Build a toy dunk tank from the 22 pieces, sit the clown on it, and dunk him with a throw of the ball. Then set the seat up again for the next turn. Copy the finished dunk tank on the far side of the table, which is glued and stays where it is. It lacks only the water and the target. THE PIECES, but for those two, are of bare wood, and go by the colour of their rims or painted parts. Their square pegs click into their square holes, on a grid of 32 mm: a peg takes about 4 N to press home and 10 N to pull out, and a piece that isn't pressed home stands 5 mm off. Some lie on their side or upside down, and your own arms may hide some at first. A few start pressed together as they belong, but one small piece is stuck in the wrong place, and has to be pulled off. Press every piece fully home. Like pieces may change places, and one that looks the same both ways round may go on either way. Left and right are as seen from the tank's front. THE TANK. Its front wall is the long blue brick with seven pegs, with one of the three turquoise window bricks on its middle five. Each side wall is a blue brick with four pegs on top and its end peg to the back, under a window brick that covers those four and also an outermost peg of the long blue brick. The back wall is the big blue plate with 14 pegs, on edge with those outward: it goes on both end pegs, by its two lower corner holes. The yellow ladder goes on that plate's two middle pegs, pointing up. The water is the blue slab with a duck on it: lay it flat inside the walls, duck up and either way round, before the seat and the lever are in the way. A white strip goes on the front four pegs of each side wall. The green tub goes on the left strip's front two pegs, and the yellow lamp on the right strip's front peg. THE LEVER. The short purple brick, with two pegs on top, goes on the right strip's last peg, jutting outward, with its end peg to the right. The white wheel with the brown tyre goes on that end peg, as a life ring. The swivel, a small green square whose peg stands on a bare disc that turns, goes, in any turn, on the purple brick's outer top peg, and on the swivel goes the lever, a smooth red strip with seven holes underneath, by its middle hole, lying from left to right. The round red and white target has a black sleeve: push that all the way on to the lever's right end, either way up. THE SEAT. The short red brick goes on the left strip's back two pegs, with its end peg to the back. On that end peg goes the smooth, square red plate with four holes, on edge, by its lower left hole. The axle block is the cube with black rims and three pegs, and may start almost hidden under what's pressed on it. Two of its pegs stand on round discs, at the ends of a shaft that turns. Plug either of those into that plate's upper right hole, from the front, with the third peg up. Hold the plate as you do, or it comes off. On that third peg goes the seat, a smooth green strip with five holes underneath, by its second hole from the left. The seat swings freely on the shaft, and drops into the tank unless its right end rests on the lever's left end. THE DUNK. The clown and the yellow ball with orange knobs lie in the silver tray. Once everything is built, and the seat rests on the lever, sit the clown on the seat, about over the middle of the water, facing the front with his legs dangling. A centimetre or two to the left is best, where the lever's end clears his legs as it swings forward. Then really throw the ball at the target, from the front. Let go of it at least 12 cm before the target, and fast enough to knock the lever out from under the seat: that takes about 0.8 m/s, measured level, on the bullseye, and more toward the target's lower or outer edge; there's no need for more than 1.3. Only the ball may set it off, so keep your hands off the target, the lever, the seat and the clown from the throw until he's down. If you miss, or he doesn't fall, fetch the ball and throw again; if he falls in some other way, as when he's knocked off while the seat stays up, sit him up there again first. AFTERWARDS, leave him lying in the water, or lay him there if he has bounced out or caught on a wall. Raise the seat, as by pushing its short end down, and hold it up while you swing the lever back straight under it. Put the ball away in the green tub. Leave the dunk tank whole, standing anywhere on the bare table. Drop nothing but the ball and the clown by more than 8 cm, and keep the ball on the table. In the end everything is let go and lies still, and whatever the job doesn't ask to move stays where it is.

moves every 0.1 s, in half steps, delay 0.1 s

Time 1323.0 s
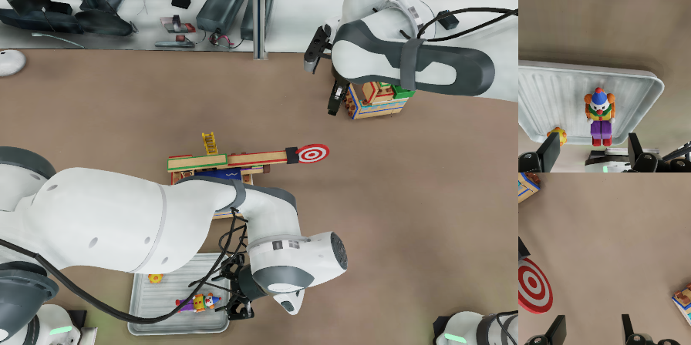C563 R553667383501600500538499592055e610567283 L476707268430570485519498402066e430585270

R500504500
R500504500
R500504500
R500504500
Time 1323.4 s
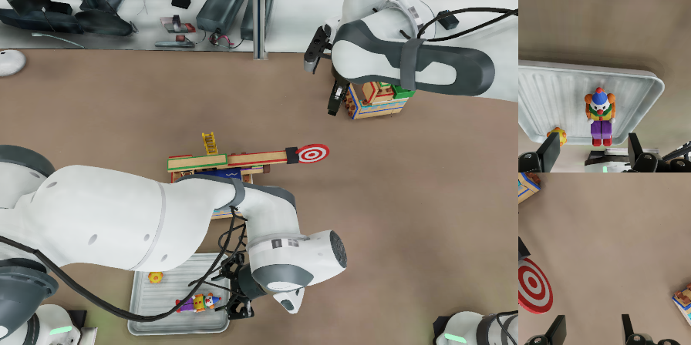C563 R553667383501600500538500592055e610567283 L475707269430570485519498402066e430585271

hold
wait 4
L487514496502500496500
L471528491503500493500
L456540485505500489500
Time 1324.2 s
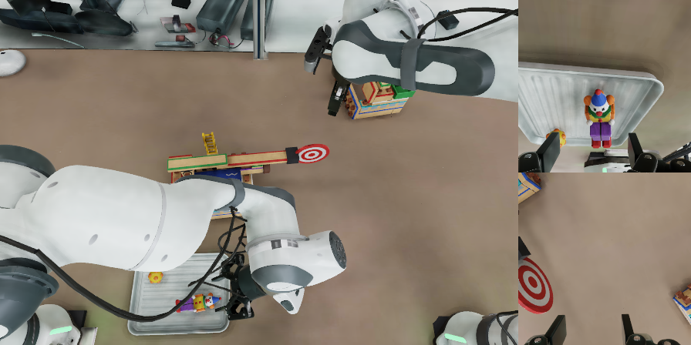C563 R553668382500600500538500592055e610567283 L475709268431571485519498402066e430585271

L445538485507500490500
L443526488507500490500
L450514494506500492500
L458504500505500494500
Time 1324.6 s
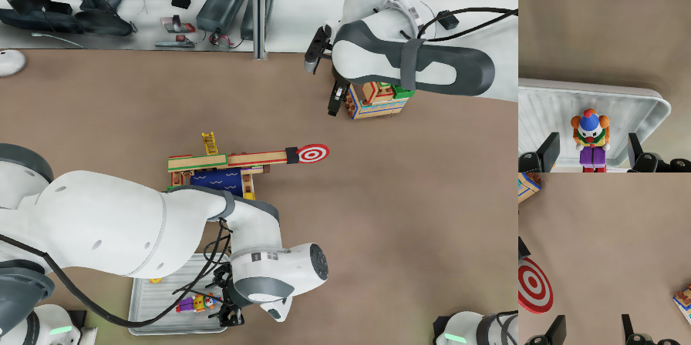C563 R553668382500600500538500592055e610567283 L470718265434574486519499402066e429584271

L465498503504500495500
L471496504
L480494506
L482494505
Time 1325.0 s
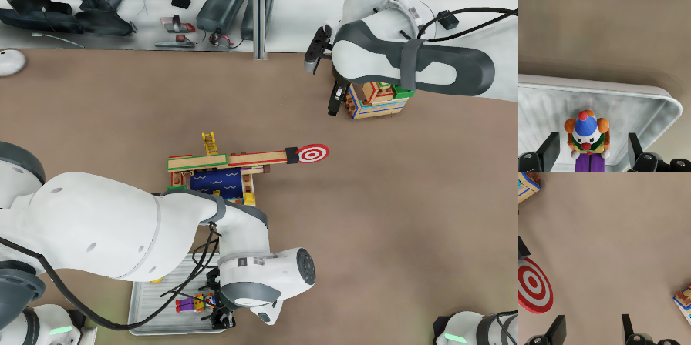C563 R553668382500600500538500592055e610567283 L466721264435575487519499402066e427582271

L482496505
L482496505
L482496505
L486492506
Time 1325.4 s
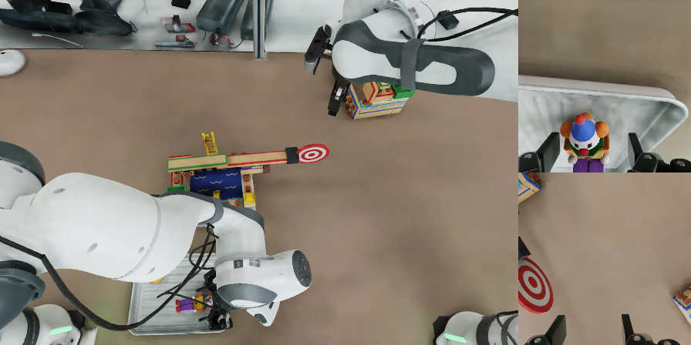C563 R553668382500600500538500592055e610567283 L464722264435575487519499402066e427582271

L489488508
L491486509
L493486510
L494486508
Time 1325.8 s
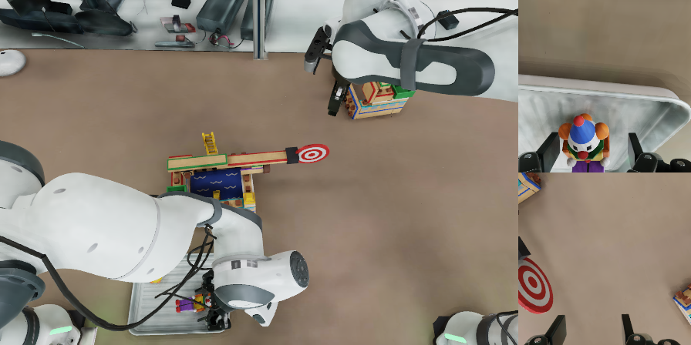C563 R553668382500600500538500592055e610567283 L463723264435575487519499402066e427582271

L495488506
L495488506
L495488506
L496490505
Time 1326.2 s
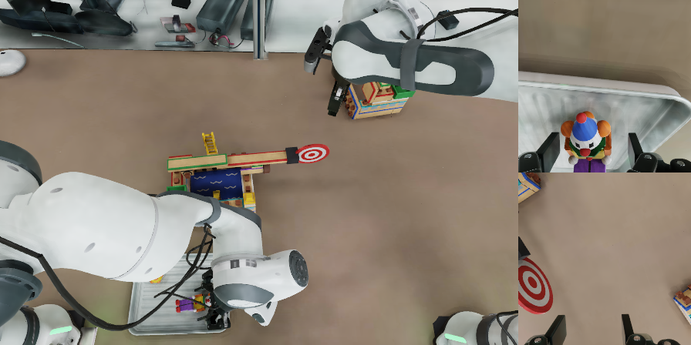C563 R553668382500600500538500592055e610567283 L463723264435575487519499402066e427582271

L496490505
L496492505
L496494505
L496494505
L496494505
L497492505
L497492505
L498494504
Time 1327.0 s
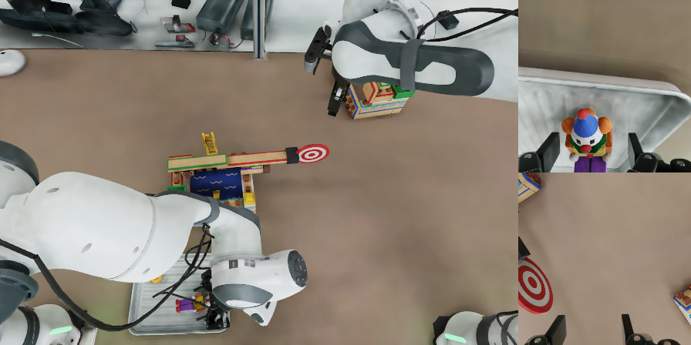C563 R553668382500600500538500592055e610567283 L463722264435575487519500402066e426581271

L498494504
L498496504
L498496504
L498496504
L498496504
L498496504
L499496502
L499498502
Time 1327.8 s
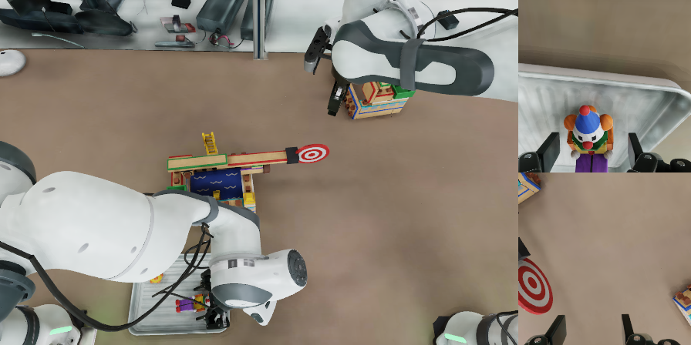C563 R553668383500600500538500592055e610567283 L462721264436576487519500402066e426581270

hold
hold
hold
hold
L501502498500500500460
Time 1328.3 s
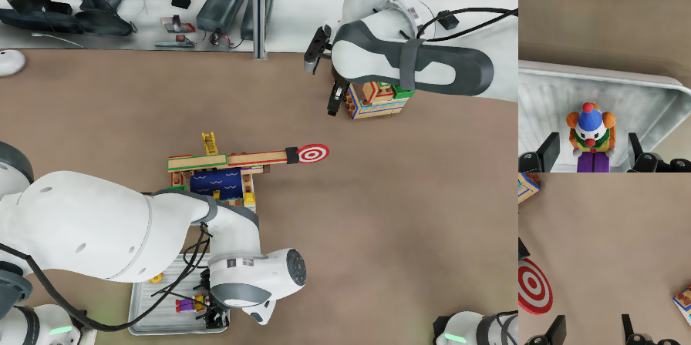C563 R553668383500600500538500592055e610567283 L462721265436576488519500402066e425580270

L501502498500500500460
L501500498500500500460
L501500498500500500460
L501500498500500500460
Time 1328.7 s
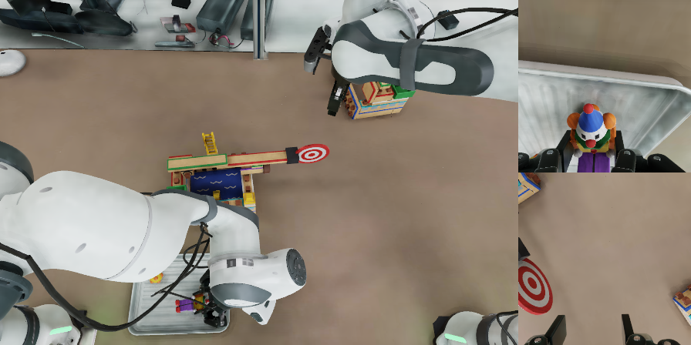C563 R553668383500600500538500592055e610567283 L462721265436576488519500402040e425580270

L501500498500500500460
L501500498500500500460
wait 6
L501474498
L501446498
L500412529512494499490
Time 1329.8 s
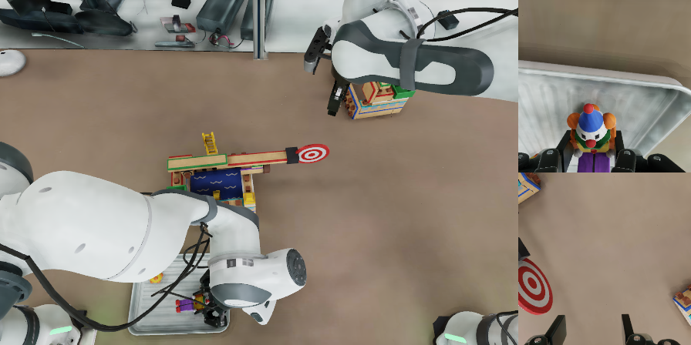C563 R553668383500600500538500592055e610567283 L463721265436576488519500402040e425579270

L498386559523488498490
L496384591544478492490
L494392615559470488490
L487408618568466484490
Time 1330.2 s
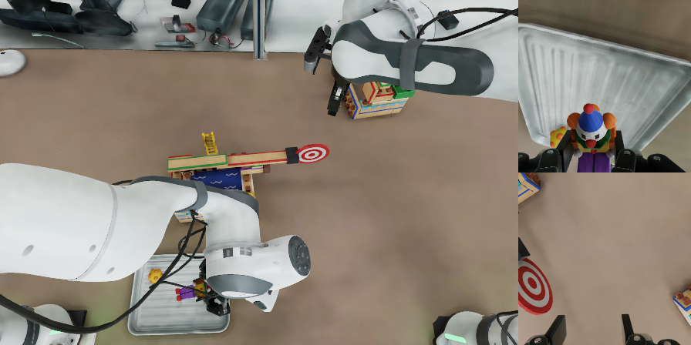C563 R553668383500600500538500592055e610567283 L465707274439579495527514405040e418572266

L486422611571464481490
L491436602569462476490
L494442595568462473490
L495444593566460469490
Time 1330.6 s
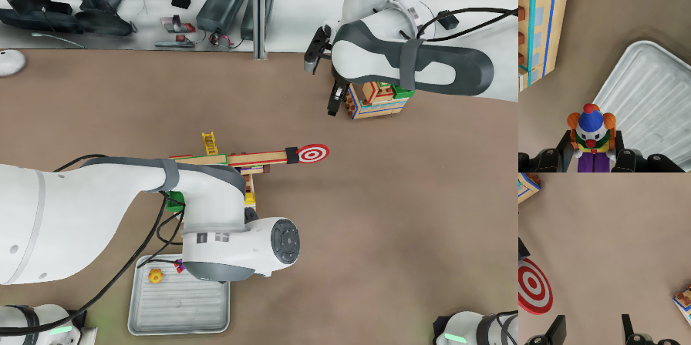C563 R553668383500600500538500592055e610567283 L464695292448584514548542423040e408564262

L495444593566460465490
L496444591563460461490
L496442591560460458490
L495440593557460454490
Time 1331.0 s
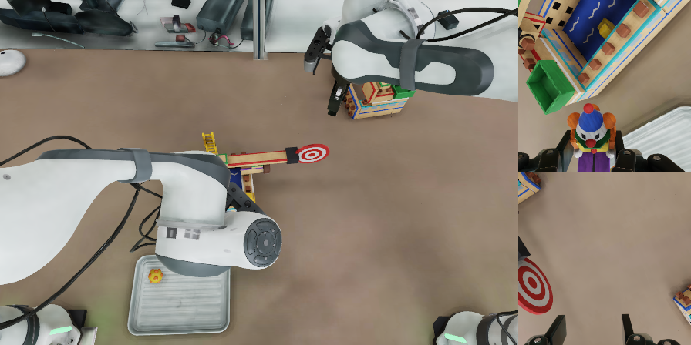C563 R553668383500600500538500592055e610567283 L465687306459585533571553453040e399560258

L496440596557462452490
L495438598554462448490
L496436600551462445490
L495432611547462440490
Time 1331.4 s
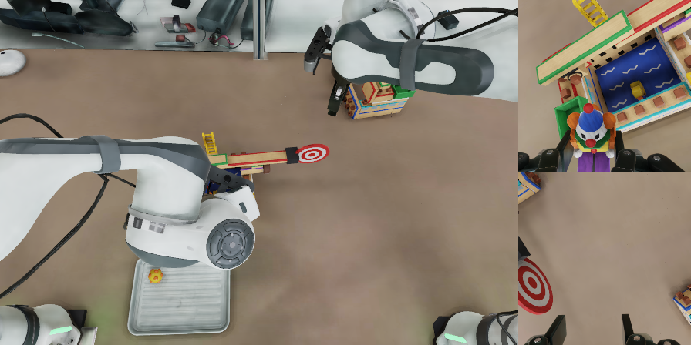C563 R553668383500600500538500592055e610567283 L466679320472581551590540484040e391557255

L496428620545464439490
L493444625538468445490
L493460625531472450490
L493508592519482469490
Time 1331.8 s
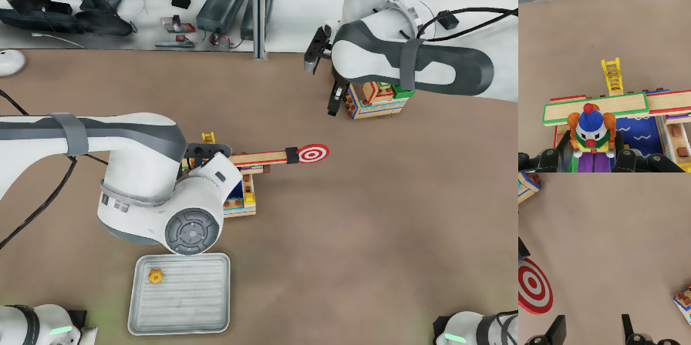C563 R553668383500600500538500592055e610567283 L466670337487575565599511507040e385555255

L496548560510490485490
L500564533504496495490
L506566525
L510548525
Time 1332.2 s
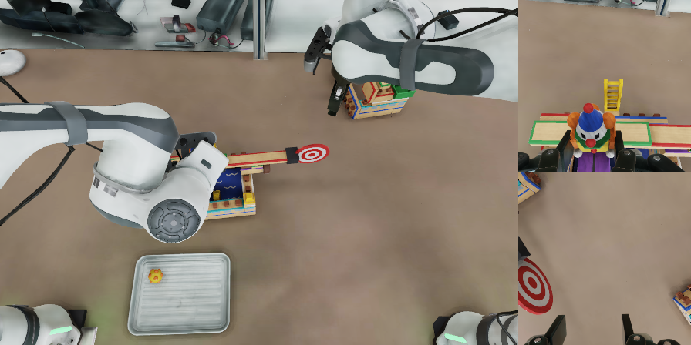C563 R553668383500600500538500592055e610567283 L464674344492573568599499513040e385555257

L508528528
L509512531
L511502532
L511500532
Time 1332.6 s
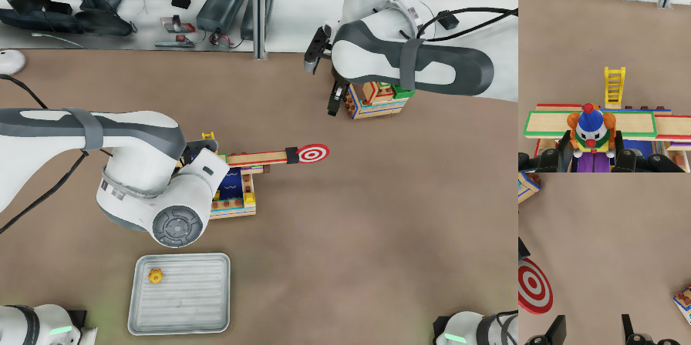C563 R553668383500600500538500592055e610567283 L464678343492573568599500513040e388556259

L511500532
L511500532
L511500532
L510502529
L509506522
L507508512
